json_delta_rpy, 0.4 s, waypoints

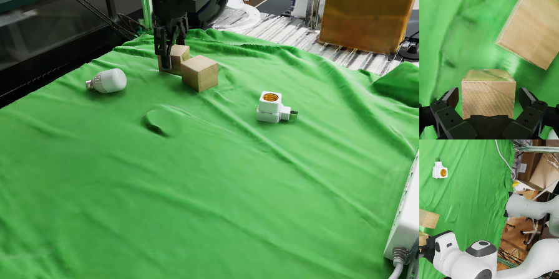R 682 177 38, -2 0 -100, -97 -26 2, 85. Camera 69 -334 418, 65 44 -62, 54 -84 -3

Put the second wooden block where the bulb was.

{"arm": {"position": {"x": 2.2, "y": 1.0, "z": -1.9}, "rotation": {"roll": 0.2, "pitch": -0.9, "yaw": -0.7}, "grip": 0.31}}
